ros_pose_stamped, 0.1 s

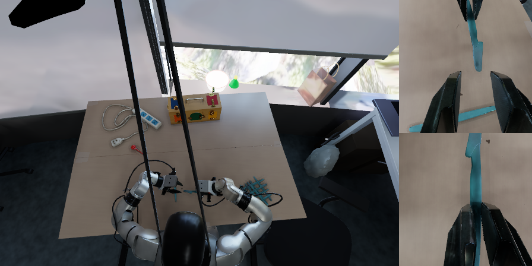R 234 -38 71, -4 56 -83, 100 5 -2, 9. L 235 70 92, -6 -79 -61, -100 5 2, 29. Camera 42 -28 1021, 47 3 -88, 9 -100 1
right_pose: {position: {x: 0.2338, y: -0.0376, z: 0.0710}, orientation: {x: -0.662, y: -0.690, z: -0.197, w: 0.217}}
right_gripper: {position: 0.0092}
left_pose: {position: {x: 0.2352, y: 0.0700, z: 0.0919}, orientation: {x: 0.620, y: -0.648, z: 0.297, w: 0.329}}
left_gripper: {position: 0.0289}

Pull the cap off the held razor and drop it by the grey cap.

right_pose: {position: {x: 0.2338, y: -0.0378, z: 0.0709}, orientation: {x: -0.662, y: -0.690, z: -0.198, w: 0.216}}
right_gripper: {position: 0.0000}
left_pose: {position: {x: 0.2306, y: 0.0562, z: 0.0820}, orientation: {x: 0.624, y: -0.648, z: 0.289, w: 0.327}}
left_gripper: {position: 0.0283}
